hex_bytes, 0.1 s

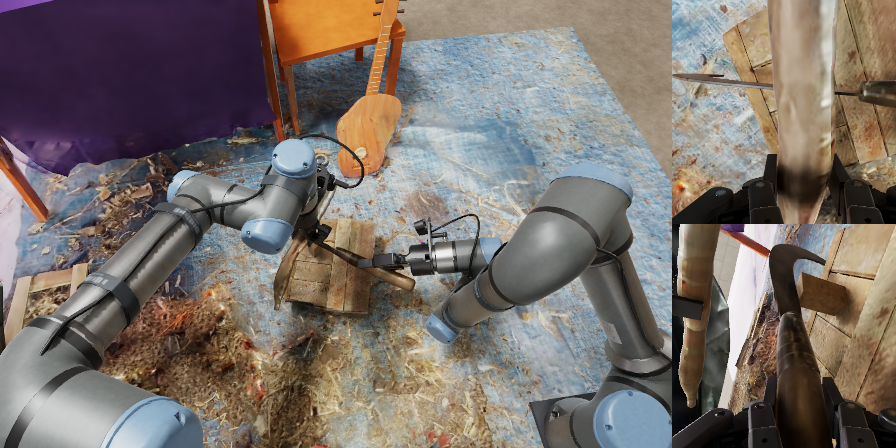R 70 979 446, -96 29 4, 29 91 30, 32. L -77 893 475, -2 100 4, 90 3 -43, 35. Camera 1135, 0 87 50, 100 0 0

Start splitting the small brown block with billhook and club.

83E73D7B77ED80E7F5FFF80C7C975E800800800FFF
